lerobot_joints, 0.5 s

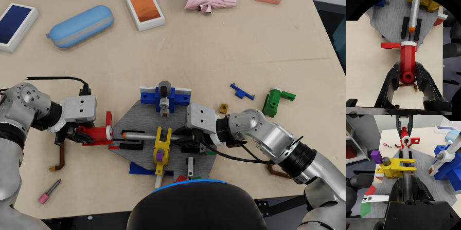R joints -45 -51 36 -9 42 31 45, 287 -15 104, 16 85 -50, 98 -18 1, 16. L joints -97 61 -114 40 -60 -13 -76, 319 176 104, -5 -49 -87, -100 4 4, 28. Camera 37 23 696, 46 -5 -89, -11 -99 0
{"right_j1.pos": -45.2, "right_j2.pos": -51.4, "right_j3.pos": 36.1, "right_j4.pos": -9.2, "right_j5.pos": 41.6, "right_j6.pos": 30.9, "right_j7.pos": 45.5, "right_grip.pos": 20, "left_j1.pos": -96.8, "left_j2.pos": 61.3, "left_j3.pos": -113.9, "left_j4.pos": 40.2, "left_j5.pos": -59.8, "left_j6.pos": -12.5, "left_j7.pos": -75.6, "left_grip.pos": 35}

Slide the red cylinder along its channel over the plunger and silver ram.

{"right_j1.pos": -45.2, "right_j2.pos": -51.4, "right_j3.pos": 36.1, "right_j4.pos": -9.2, "right_j5.pos": 41.6, "right_j6.pos": 30.9, "right_j7.pos": 45.5, "right_grip.pos": 0, "left_j1.pos": -96.0, "left_j2.pos": 59.1, "left_j3.pos": -112.5, "left_j4.pos": 42.7, "left_j5.pos": -58.8, "left_j6.pos": -19.8, "left_j7.pos": -77.8, "left_grip.pos": 0}
